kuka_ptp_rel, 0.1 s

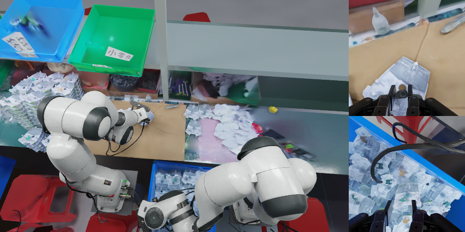R joints 58 16 44 -138 -21 147 -3, -120 91 67, 1 0 -100, 85 53 0, 35. L joints -11 14 -2 -167 6 208 1, 418 261 41, 43 -17 -89, -35 -94 1, 24. Camera -49 31 1155, 40 3 -91, 8 -100 0

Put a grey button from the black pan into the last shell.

R: GRIP(34.5)
L: PTP_REL {A1 0.04, A2 0.01, A3 0.02, A4 0.05, A5 0.06, A6 -0.02, A7 -0.02}
L: GRIP(0.0)
